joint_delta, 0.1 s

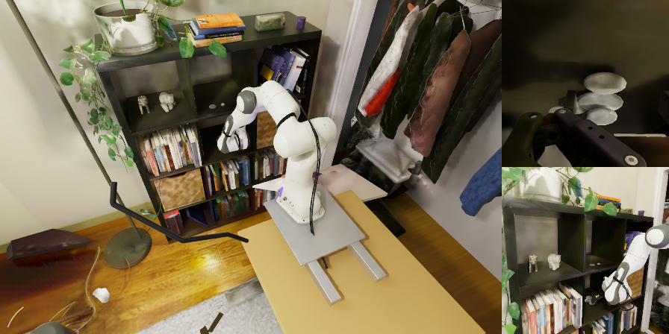R joints 5 76 3 -89 6 203 -10, 719 90 58, 59 8 -81, -12 99 1, 80. Camera -646 505 1211, 65 -29 -70, -40 -92 0

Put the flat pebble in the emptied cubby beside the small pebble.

R500501498503502500500499
